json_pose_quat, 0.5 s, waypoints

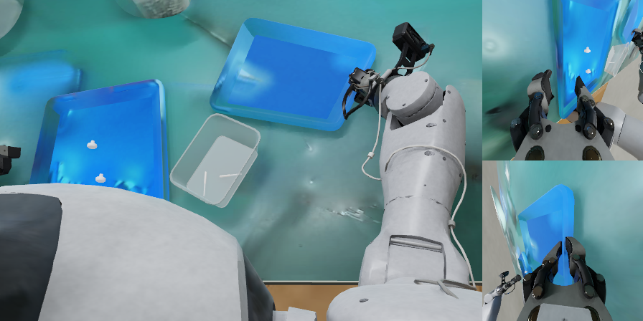R 573 -234 24, 68 39 -62, -29 -64 -71, 6. L 397 452 66, 29 -61 -74, 5 -76 65, 41. Camera -3 -192 858, 43 19 -88, 7 -98 -17
{"right": {"position": [0.573, -0.234, 0.024], "rotation": [0.322, -0.857, 0.276, -0.291], "gripper": 0.006}, "left": {"position": [0.397, 0.452, 0.066], "rotation": [0.338, 0.929, 0.073, 0.131], "gripper": 0.041}}

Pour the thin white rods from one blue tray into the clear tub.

{"right": {"position": [0.573, -0.235, 0.024], "rotation": [0.323, -0.856, 0.276, -0.294], "gripper": 0.000}, "left": {"position": [0.398, 0.450, 0.060], "rotation": [0.341, 0.929, 0.074, 0.126], "gripper": 0.040}}
